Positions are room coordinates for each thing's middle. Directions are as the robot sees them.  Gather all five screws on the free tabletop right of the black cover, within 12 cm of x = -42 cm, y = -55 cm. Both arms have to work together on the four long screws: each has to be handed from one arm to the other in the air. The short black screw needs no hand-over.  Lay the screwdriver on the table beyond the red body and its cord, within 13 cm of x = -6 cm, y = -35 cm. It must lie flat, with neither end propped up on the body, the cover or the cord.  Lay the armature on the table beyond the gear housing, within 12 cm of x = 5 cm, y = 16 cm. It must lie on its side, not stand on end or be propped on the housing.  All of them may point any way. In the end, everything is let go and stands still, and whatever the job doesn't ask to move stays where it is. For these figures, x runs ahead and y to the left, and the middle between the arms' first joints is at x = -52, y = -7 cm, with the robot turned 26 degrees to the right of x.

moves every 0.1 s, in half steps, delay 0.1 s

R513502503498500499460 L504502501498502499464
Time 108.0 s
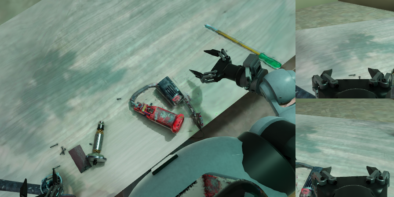C578 R542719333435558549560500580090e631675216 L415714237471554579594499535090e503668116

R526504503497498495460 L509506505494504498464
R559512510493498489470e542456524 L521510509490508497474
R584518514490498487490e554440531 L529512516485510496492e439472473
R613526520488496480500 L541518523479514494500e406466470
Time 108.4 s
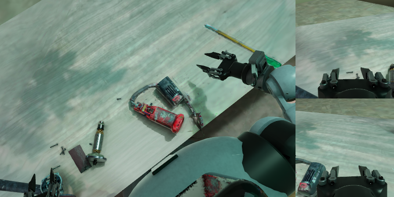C578 R552720334437563545559501581050e637669220 L418716239475560576595499531055e494665114

R626524523485496477500 L555526524472520493500
R633524526485498477500 L561526529469524493500
R633524526485498477500e548416549 L563524533469524493500e245350496
R635526525485496477500e545410555 L571538524464528494500
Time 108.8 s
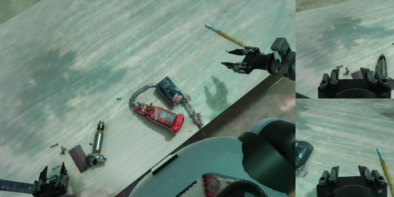C578 R573724338445575537556501583050e645658227 L427720244487574566598499521054e468654111

R634526522486494476500 L568536524464526497500
R633526524486496476500 L562534525464526499500
R633524524486498476500 L564532526466528501500
R632522525488498477500e519440559 L557530526469524500500
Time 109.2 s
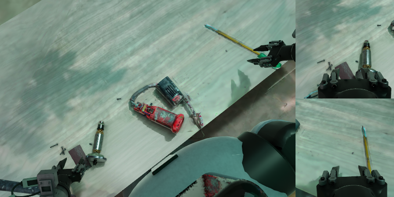C578 R599730342457586527553500585050e652644238 L440727249499588547600499504054e422631131

R633524524488496477500e515442561 L552528525470522502500
R603542522488496480500 L536522522476518504500
R576558524491498485500 L529516521482516503500e452448647
R533554514494500492500 L517512514487510503500e474448611
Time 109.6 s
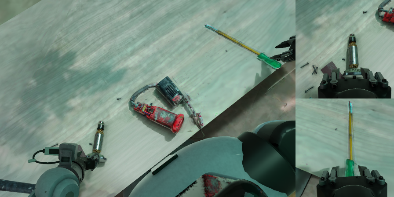C578 R621736347469593519550499587050e654636249 L451733253504596528600498491054e401623163

R509540508 L504506508492506504500
R495520503 L502504504
R497506500 L499502504e499488517
R499500502 Le500490510
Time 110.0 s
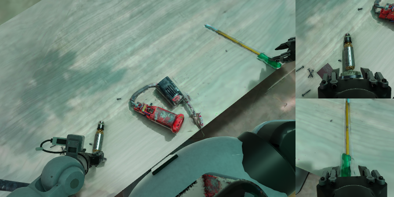C578 R624743348472594517550500586050e654636254 L453734254504597523599499487054e398617177

hold
hold
hold
R495508503502500501494 L500506503
R489516504502500501494 L502514507500498500500
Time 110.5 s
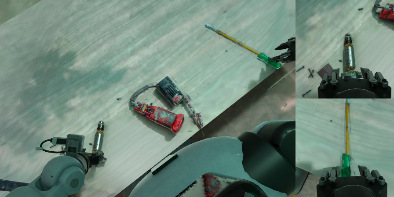C578 R624743348471594517551500586050e654637254 L453734254504597523599499487054e398615179

R479532504500502500500 L504536511500496500500e496486569
R473544504 L505554517e496490590
R476542504 L500562510
R483536505 L501562508499498502500
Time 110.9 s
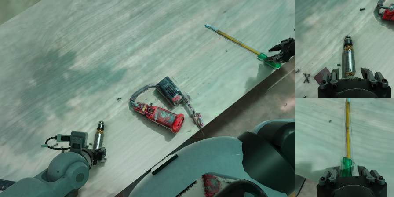C578 R620750349471594518551499586045e654639257 L454742258504597524599499489054e398614190

R492526504 L501552506
R494518501 L499540504e503512544
R501514498e500492513 L498528506e504502537
R504518493e501490511 L499522502
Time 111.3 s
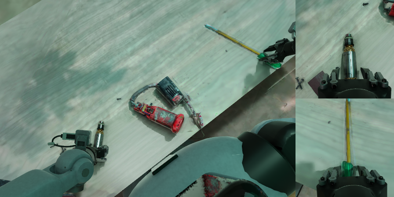C578 R617752351470594519551499586045e654641259 L454751259503597524600499490054e397618199

R500500500500500500500 L500500500
R500500500 L500500500
R504492495
R503492497
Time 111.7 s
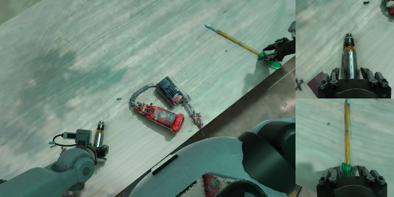C578 R617753352470594519551499586045e654640260 L454752259503597524600499490054e398618201

R501496498
R501502496
R503502497
R503502490
R505500484498502499500
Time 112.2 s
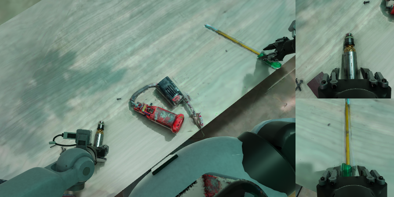C578 R617752352470594519551499586045e654640260 L454752260503597524599499490054e398619202

R504504485
R502506494 L501502498
R501504496497500500460 L501502498500500500460
R501502498498500499460 L500500500500500500460
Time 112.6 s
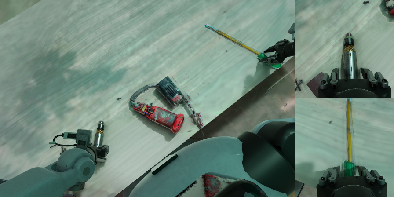C578 R618753350471594518552500585039e654640258 L454752260503597524599499490049e398619202

R500500500500500500467 L498500499500500500460
R500500500500500500470 L498500499500500500470
R500500500500500500470 L498500499500500500470
R500500500500500500470 L498500499500500500470
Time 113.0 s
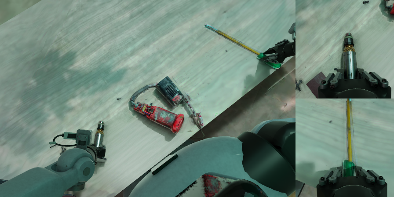C578 R618753350471594518552500585030e654640259 L454752259503597524599499490031e398619202

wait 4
R500500500500500500514
R500500500500500500507
R500500500500500500505
hold
hold
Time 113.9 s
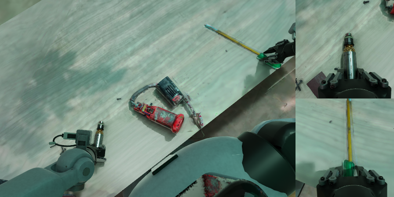C578 R618753350471594518552500585037e654640259 L454752259503597524599499490031e398619201

hold
R500502500
R500504500
R500504500
R499504502
R499504502500500500463
R500504500500500500463
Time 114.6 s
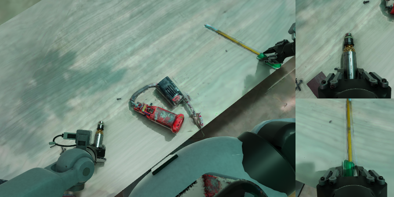C578 R617753350471594518552500585034e654640259 L454752259503597524599499490031e398619201

R501504498500500500470
R501504498500500500470
R501504498498500499470
R501504498
R503504497
R503504497
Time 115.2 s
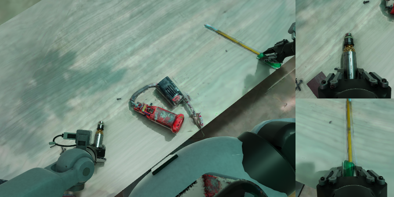C578 R617753350471594518552500586030e654640259 L454752259503597524599499490031e398618201

R503504497
R503504497
R503504497
R503504497
R503504497
R503490497 L500494500
R503478497500496500490 L500486500500502500490
R489448501502488501490 L502468504500508500490
R476426504502484501490 L501452508502510501490
R434434508503480500490 L490438510503514500490
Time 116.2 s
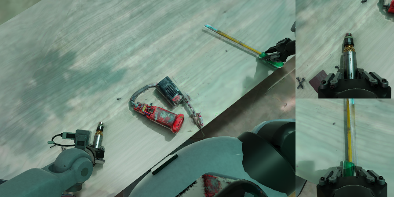C578 R616747349470594516547501588030e654638259 L453749258504597522599499487031e398615199

R401454504501476498490 L482434506503518500490e513424462
R369476502500474500490 L451444506504520501490e518420456
R365490504502476501490 L428456503503522503490
R362496501500476503490 L405478500502518501490
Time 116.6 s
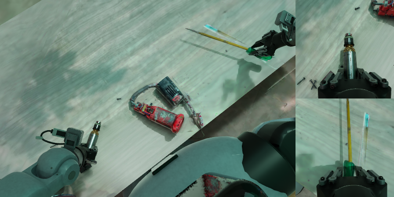C578 R594740350468594511532500595030e653635268 L446738257508597521595498470031e401602190

R362496501499476502490e481486590 L402490503502516501490e518452468
R364496502500476500490e473480599 L396496501503514503490e521446496
R368498498500476500490 L396494501502518504490
R369500496500478500490 L393496498500518503490
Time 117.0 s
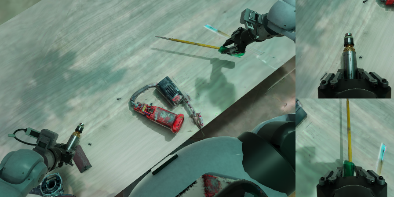C578 R570739351467594506518500598030e649633284 L430737256512597521591498459031e403595184

R368498501500478500490 L396496501503516503490
R368496501500476500490 L393496501503516503490
R371496503500476500490 L399496500502518501490e502492510
R373498504500478500490 L395496502502518504490
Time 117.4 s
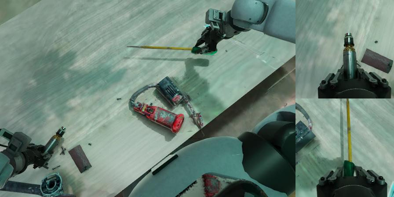C578 R544739351466594501503500600030e636628307 L412737254515597519585498447031e405592184

R371500503502478501490 L396496501502518504490
R371500503502478501490 L399498497502518501490
R370498505500478500490 L398498499502518501490
R368498506500478500490 L400510499500516503490
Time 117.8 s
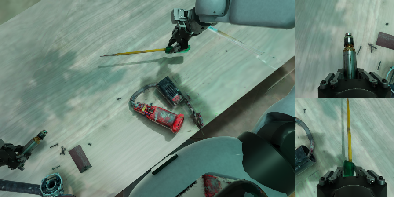C578 R514739351467594495485500599030e612623328 L390737253517597517575498434031e404594188

R368498506502478501490e365474560 L403520501500516503490
R370500505502478501490e359476550 L437540505502512501490e481550523
R373502510503478500490 L464558507e481554520
R404528510500486500490 L494552508
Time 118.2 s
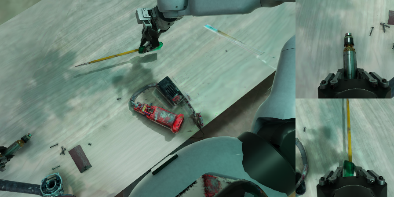C578 R491740351468594490471500596030e589620338 L378743252517597516570499429031e401599192

R435554507500492500490 L498540506
R476556504 L498522512
R490538500 L500514513
R496524502e483500502 L500508513
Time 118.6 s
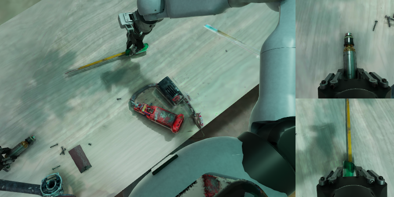C578 R481749352469594489466500594030e574624341 L377751251517597515570499429031e400605195

R496518499e482496500 L500508513
R497506500500500500515 L500502510503502500522
R496498502502500501515 L500500510502502501522
R494496501500500503513 L499500507500502500519
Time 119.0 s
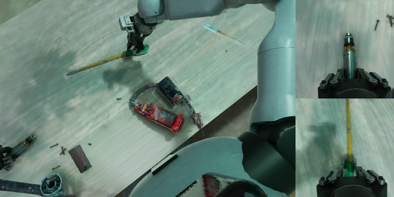C578 R481752352469594489466500594040e572625341 L377752252517597516570499429047e399607196

R497498497 L502500504500500500505
L502500504
L503500505
L502498504
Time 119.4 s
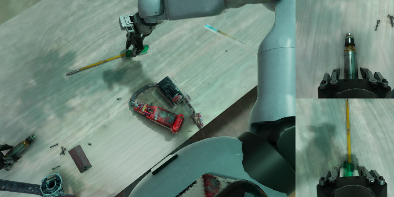C578 R480752352468594489466499594043e572625341 L377753252517597516570499429051e399606196

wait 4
R503486503 L498488499
R507474504 L495476496
R511442493501502498500 L489448488
R514420480501504498500 L485424483
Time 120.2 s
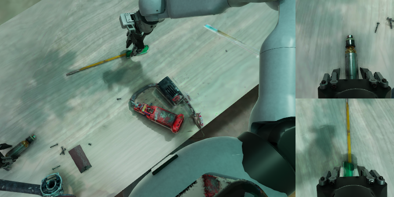C578 R481748352468594489466500594043e574623341 L377749252518597516570499428051e400604194

R488420436500508500500 L502402488504504498500
R470434401501512498500e505452491 L523392491507506495500
R468460365498512499469e488464496 L567422503511510486500e516476420
R481480365501512498469 L600454514517514483500e510500428
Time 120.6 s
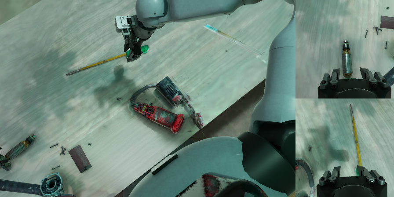C578 R478734339468594492475500597039e579615339 L379730251521596518568499426051e403595183

R494508358500512497478 L607478515514514483500
R496522357498510499494e457508506 L593482516511512486500
R498544379498508496500e434504505 L564490511509508489500
R498556408501506496500 L540494504505506494500
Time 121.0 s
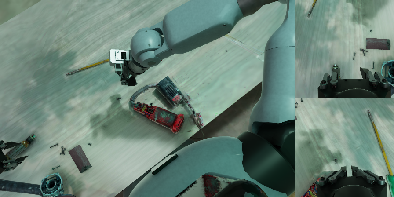C578 R476736313468595496486500599013e573616340 L398724254533591525561500421051e405595174

R496550451 L517498501
R496540476e448492497 L506500499e499508492
R493520502e463478495 Le498508493
R501506506
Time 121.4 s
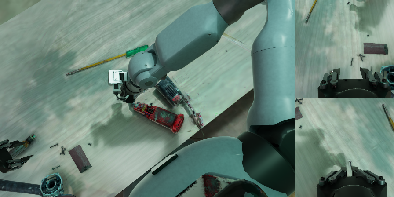C578 R474744303469595496488500599013e563618340 L401724254535590526559500420051e405596172

hold
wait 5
R495514503500494500500
R491526505500490500500
R488536505500492500500e455492495
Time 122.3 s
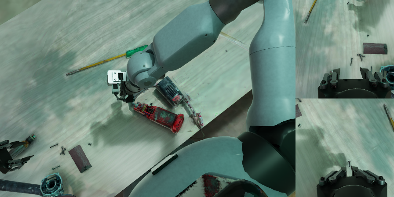C578 R474746304469595496485500599013e560617340 L401724254535590526559500420051e405596172

R485538503500494500500e447492493
R491528505
R496518505
R501512498
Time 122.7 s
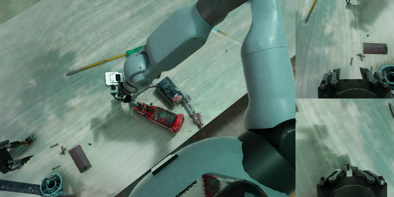C578 R471752305469595495482499598013e552617339 L401724254535590526559500420051e405596171

R500510497e478488495
R500506497500500500487e479486494
R504506501500498500487
R506504502498500499493
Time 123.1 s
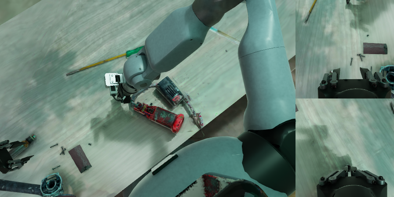C578 R471753304469595495482499598007e550616338 L401724254535590526559500420051e405596171

R506504502498500499493
R506504502501500498493
R506504502
R506504499
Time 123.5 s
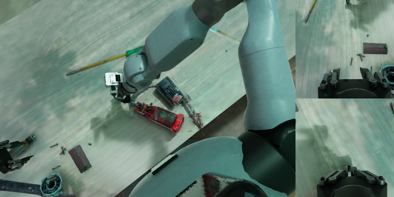C578 R471753305468595494481500598007e550615338 L401724254535590526559500420051e405596171

R506504499
R506504499
R506504499
R506504499
R506504499
R506504499
R506490499
R506478499
R501440506499498502493
